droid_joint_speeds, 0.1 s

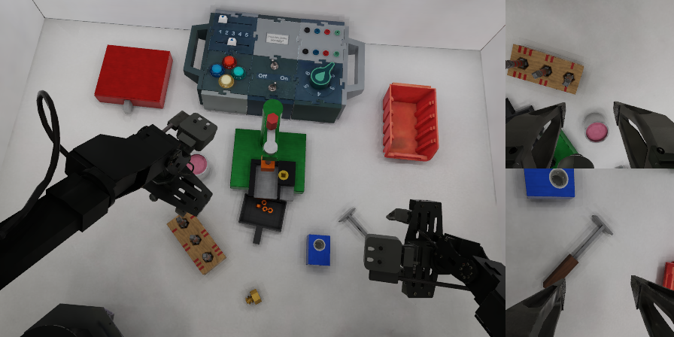R joints 7 -15 63 19 23 -102, 247 -237 125, 32 19 -93, 94 2 33, 60. L joints -28 6 29 6 62 -2, 283 170 138, -8 13 -99, 48 87 8, 57. Camera 154 16 774, 29 1 -96, 9 -100 1

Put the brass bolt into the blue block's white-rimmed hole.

[-0.03, 0.03, -0.09, -0.12, 0.16, -0.29, 0.12, -0.29, 0.01, 0.00, -0.03, 0.12, -0.13, 0.17]
